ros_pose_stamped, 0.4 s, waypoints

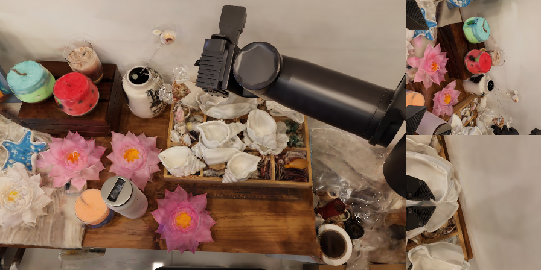R 587 -30 115, 36 -27 -89, -27 -95 17, 7. L 261 447 281, 74 -31 -59, -37 -93 2, 103. Camera 176 47 779, 38 1 -92, 3 -100 0
right_pose: {position: {x: 0.5870, y: -0.0300, z: 0.1151}, orientation: {x: 0.967, y: -0.114, z: 0.199, w: 0.114}}
right_gripper: {position: 0.0073}
left_pose: {position: {x: 0.2614, y: 0.4467, z: 0.2807}, orientation: {x: 0.877, y: -0.164, z: 0.442, w: 0.095}}
left_gripper: {position: 0.1030}

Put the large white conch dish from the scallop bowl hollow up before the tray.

right_pose: {position: {x: 0.5692, y: -0.0429, z: 0.1924}, orientation: {x: 0.966, y: -0.116, z: 0.202, w: 0.108}}
right_gripper: {position: 0.0000}
